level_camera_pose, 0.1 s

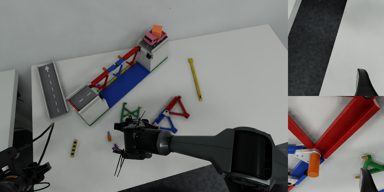R -26 688 210, -1 90 44, -100 -4 6, 28. L -332 616 42, -20 92 35, 86 0 51, 37. Camera 740, 0 90 43, 100 0 0
R494672302499590544400496506028 L417654260480592535586500551037

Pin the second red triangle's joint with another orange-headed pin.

R485668302491584554400493495028 L417654261480592535586500551037
